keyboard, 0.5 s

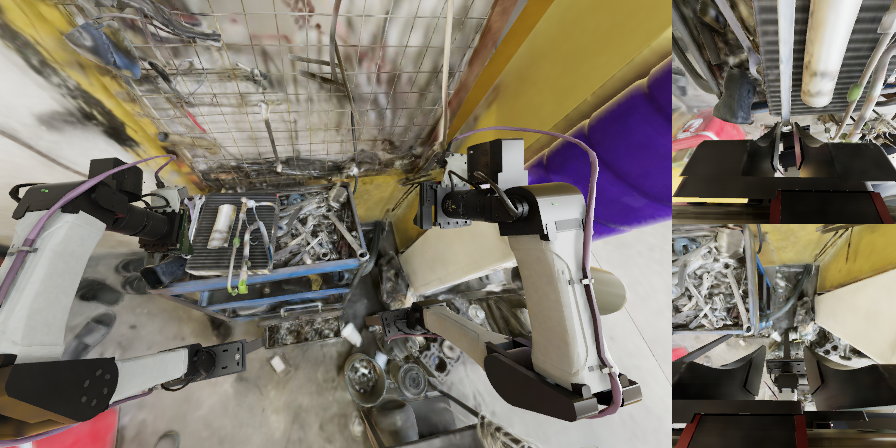R 268 447 232, -8 86 51, 99 2 13, 59. L -341 544 166, 12 98 17, 99 -12 2, 21. Camera 731, 8 90 42, 100 -8 0

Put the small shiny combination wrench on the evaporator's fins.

L> x11
